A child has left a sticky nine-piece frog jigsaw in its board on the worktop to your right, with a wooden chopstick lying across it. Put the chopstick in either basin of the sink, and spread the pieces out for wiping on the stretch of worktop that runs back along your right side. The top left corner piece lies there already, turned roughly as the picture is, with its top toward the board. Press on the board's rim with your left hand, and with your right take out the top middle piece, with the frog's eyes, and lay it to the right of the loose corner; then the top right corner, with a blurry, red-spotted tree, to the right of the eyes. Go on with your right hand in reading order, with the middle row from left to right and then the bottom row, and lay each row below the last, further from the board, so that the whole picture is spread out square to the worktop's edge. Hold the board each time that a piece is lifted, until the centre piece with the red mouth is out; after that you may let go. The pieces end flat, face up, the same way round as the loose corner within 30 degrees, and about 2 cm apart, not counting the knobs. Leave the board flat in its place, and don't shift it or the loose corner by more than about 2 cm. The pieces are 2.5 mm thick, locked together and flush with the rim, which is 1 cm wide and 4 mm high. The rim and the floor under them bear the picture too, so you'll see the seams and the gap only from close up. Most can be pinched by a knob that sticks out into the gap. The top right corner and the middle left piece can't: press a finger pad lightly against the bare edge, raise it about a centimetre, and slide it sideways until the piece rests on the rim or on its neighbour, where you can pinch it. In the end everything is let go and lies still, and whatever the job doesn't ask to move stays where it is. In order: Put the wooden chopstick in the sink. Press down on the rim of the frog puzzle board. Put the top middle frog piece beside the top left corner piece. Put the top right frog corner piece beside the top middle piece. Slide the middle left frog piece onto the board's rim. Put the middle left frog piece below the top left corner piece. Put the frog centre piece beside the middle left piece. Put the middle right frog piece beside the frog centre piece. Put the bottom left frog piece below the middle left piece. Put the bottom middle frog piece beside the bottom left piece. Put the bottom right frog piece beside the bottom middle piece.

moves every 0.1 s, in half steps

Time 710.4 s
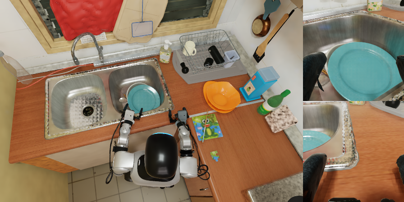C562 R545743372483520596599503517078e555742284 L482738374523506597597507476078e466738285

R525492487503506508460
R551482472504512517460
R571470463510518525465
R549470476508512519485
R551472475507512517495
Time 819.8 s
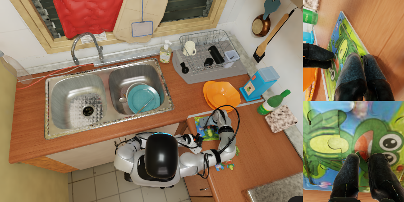C562 R596748345501600501486500599012e589692300 L584747325590541516470584454000e498721316

R498474501 L450580520490490534500
R501458504 L450580520490490534500
R499464506 L450580520490490534500
R497480507 L450580520490490534500
R497490507 L450580520490490534500
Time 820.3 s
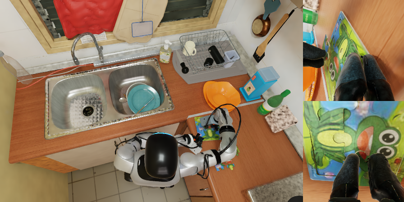C562 R597744345502600499486501599012e589691299 L584747325590541516470584454000e498721316

R497492507 L450580520490490534500
R497492507 L450580520490490534500
R497492507 L450580520490490534500
R499492506 L450580520490490534500
R501494504 L450580520490490534500
L450580520490490534500
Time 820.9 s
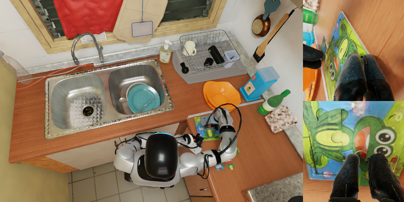C562 R596743345501600501486499599012e590690299 L584747325590541516470584454000e498721316

L450580520490490534500
L450580520490490534500
L450580520490490534500
R513500474500498500500 L450580520490490534500
R528500446500496500500 L450580520490490534500
R536502426500494500500 L450580520490490534500
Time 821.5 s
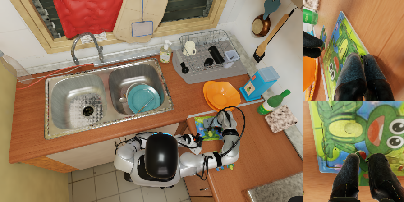C562 R601742340502600502487498599012e591689294 L584747325590541516470584454000e498721316

R517506451498492501500 L450580520490490534500
R519508450498492501500 L450580520490490534500
R523508442497492502500 L450580520490490534500
R536508422496494501500 L450580520490490534500
R521508446497494502500 L450580520490490534500
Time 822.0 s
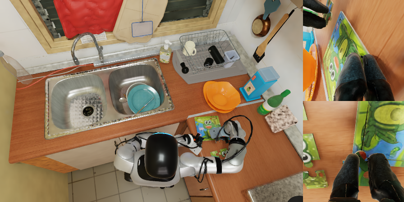C562 R607742327502600502482498598012e591685285 L584747325590541516470584454000e498721316

R523508445 L450580520490490534500
R527508437498494501500 L450580520490490534500
R541506418 L450580520490490534500
R528508442496496501500 L450580520490490534500
R528510439493496500500 L450580520490490534500
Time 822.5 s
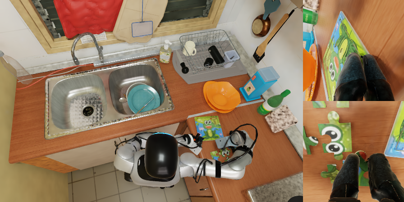C562 R613742317501600504479496598012e591682279 L584747325590541516470584454000e498721316

R534508430494494499500 L450580520490490534500
R542508417494496499500 L450580520490490534500
R532506434494498499500 L450580520490490534500
R527510440493498500500 L450580520490490534500
R523510442493498500500 L450580520490490534500
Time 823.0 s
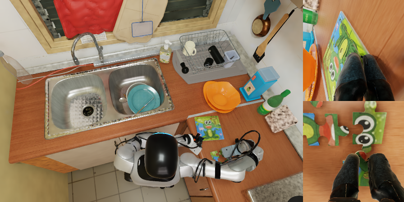C562 R619742306500600506476494597012e590681277 L584747325590541516470584454000e498721316

R525512441492498498500 L450580520490490534500
R520512447490500500500 L450580520490490534500
R517512454490500500500 L450580520490490534500
R513510459490500500500 L450580520490490534500
R510514466492500498500 L450580520490490534500
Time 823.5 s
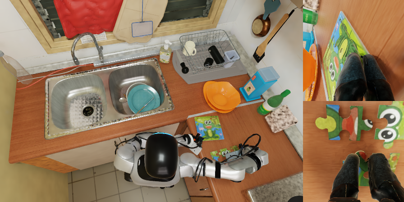C562 R622743301500600506474494596012e590682277 L584747325590541516470584454000e498721316

R508518470490502500500 L450580520490490534500
R508522470490502500500 L450580520490490534500
R509522472490502500500 L450580520490490534500
R508518470490502500500 L450580520490490534500
R506512474492502498500 L450580520490490534500
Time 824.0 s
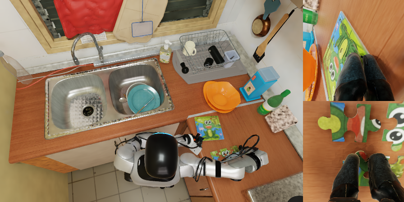C562 R623746299500600506473494596012e591683279 L584747325590541516470584454000e498721316

R505508475492502498500 L450580520490490534500
R503506476492502498500 L450580520490490534500
R505506475490502500500 L450580520490490534500
R505506475490502500500 L450580520490490534500
R505504482494502499500 L450580520490490534500
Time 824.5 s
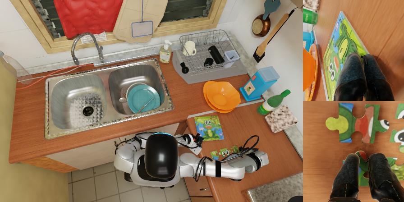C562 R623746297500600503474497596012e591683279 L584747325590541516470584454000e498721316

R502504492 L450580520490490534500
R499502496 L450580520490490534500
R502500496 L450580520490490534500
L450580520490490534500
L450580520490490534500
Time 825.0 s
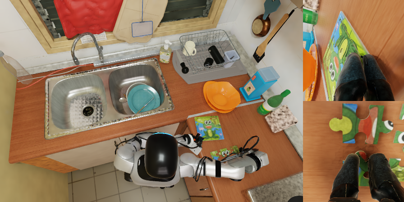C562 R624746296501600503474497597012e591683279 L584747325590541516470584454000e498721316

L450580520490490534500
L450580520490490534500
L450580520490490534500
R498506501 L463556513494492526500
R498512501 L474534508497496517500
R500512500498500501514 L482514503498498511500
R500508500500500500510 L492496498501500504500
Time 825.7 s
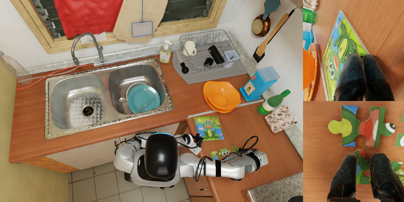C562 R623748296500600502474498596019e591684279 L583747325589543516469583454000e497721317

R502482499499500498506 L490484502501500502500
R501458497 L486474507502500499500
R478460525507512507500 L465464520
R459476553516524516500 L449458528
R456490555517524515500 L456468524
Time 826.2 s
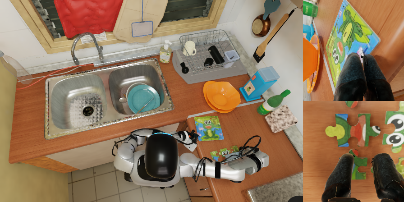C562 R620743299496600503481496598022e590682277 L575744329588544517468582453000e490720321

R460492555517524515500 L454470522503502498540
R459492550515524514500 L447472525502502499540
R455492558516524516500 L430472536502502499540
R468492542512518511500 L457478518501504497540
R469492543512518511500 L458480517499504498527
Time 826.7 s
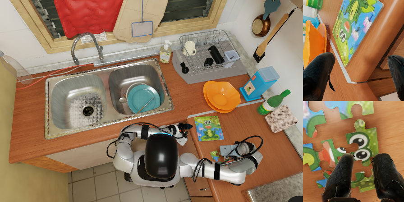C562 R613743307489599512498488599022e589680274 L563739335588544517468583454064e477718325

R464490547515520511500 L450480523499502498512
R457488557517524515500 L431478538
R466490543514518513500 L457480522
R468490544514518513500 L457478522
R464488547514520513500 L448480527
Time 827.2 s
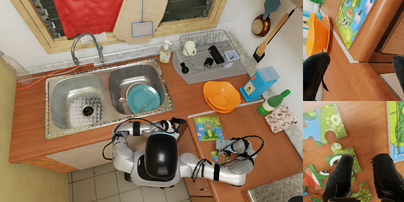C562 R606743314484597520513482597022e589679273 L551736341588544517468583454070e467716325

R457486557517524515500 L430478539
R468488544514518510500 L456480524
R462486551515522514500 L482484510
R452484560517526517500 L499492503
R456486555516524516500 L498496504
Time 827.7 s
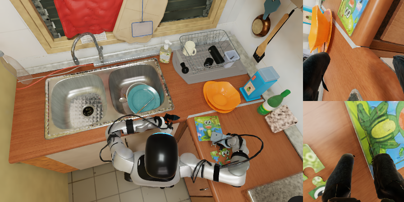C562 R598742323479593532532476592022e588678273 L544734344589543516468583454070e460713324

R451486559516524516500 L497496507
R446486566519528516500 L497498507
R452486558516522516500 L497498507
R457488550510526515500 L497500507
R460486547509528513500
